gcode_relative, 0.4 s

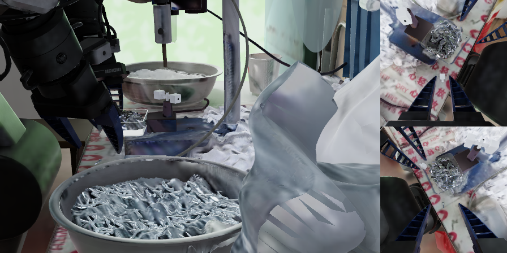R 159 -84 33, 28 43 -86, 86 -51 2, 71. L 166 71 25, 23 -44 -86, -88 -48 1, 31. Camera 248 -945 324, 6 95 -29, 100 -7 -2

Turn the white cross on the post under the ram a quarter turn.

T1 G91 G1 X13.8 Y-2.6 Z53.2 A16.1 B-11.5 C-12.8 S71.6
T2 G91 G1 X6.9 Y37.5 Z46.1 A-9.0 B-5.2 C3.2 S32.0
